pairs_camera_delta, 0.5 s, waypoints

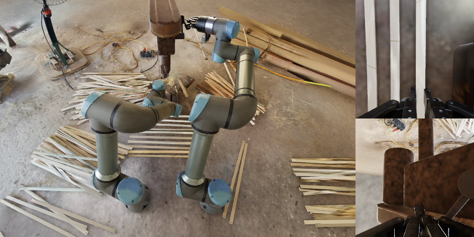R 32 -545 963, -75 -43 51, -65 62 -44, 0. L -122 -25 1284, -3 56 83, 1 -83 56, 14. Camera 1072, 3 -55 -83

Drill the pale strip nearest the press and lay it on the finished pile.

R: position x=+0 y=+0 z=+0 rotation rx=+0.0 ry=+0.0 rz=-0.1 grip=-1 | L: position x=+1 y=-9 z=-39 rotation rx=+0.1 ry=+0.1 rz=+0.0 grip=-14
